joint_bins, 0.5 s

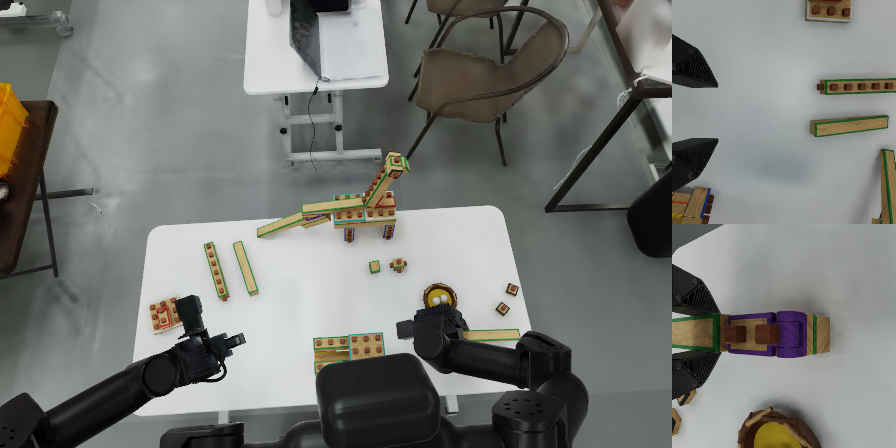R joints -36 -39 88 -91 55 70 82, 319 -336 68, -1 -51 -86, 100 -2 0, 31. L joints -8 93 -45 -134 123 8 43, 308 303 233, 32 -9 -94, 24 -95 18, 47. Camera 7 38 1464, 45 -2 -89, -7 -100 -1

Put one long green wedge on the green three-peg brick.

129 130 126 132 126 126 125 0 128 128 128 128 128 128 128 117
